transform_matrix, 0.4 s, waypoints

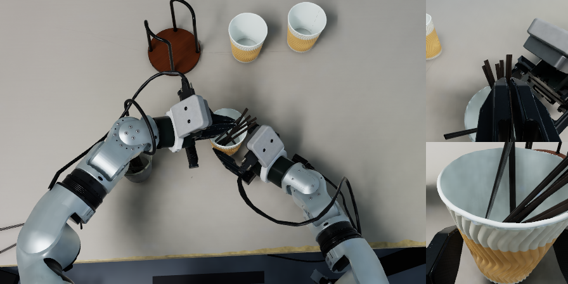R 379 -44 39, 60 76 -26, 79 -62 0, 62. L 374 -40 125, 26 -90 -34, -96 -25 -8, 3. Camera 65 -18 939, 32 0 -95, 1 -100 0
right matrix: 0.159 0.786 0.598 0.379 0.202 -0.619 0.759 -0.044 0.966 0.000 -0.257 0.039; gripper: 0.062
left matrix: 0.008 -0.964 0.264 0.374 -0.348 -0.250 -0.903 -0.040 0.937 -0.085 -0.338 0.125; gripper: 0.003

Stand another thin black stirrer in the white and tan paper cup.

right matrix: 0.159 0.785 0.598 0.379 0.201 -0.619 0.759 -0.044 0.967 -0.001 -0.257 0.039; gripper: 0.059
left matrix: 0.011 -0.966 0.258 0.372 -0.354 -0.245 -0.902 -0.044 0.935 -0.081 -0.345 0.121; gripper: 0.000
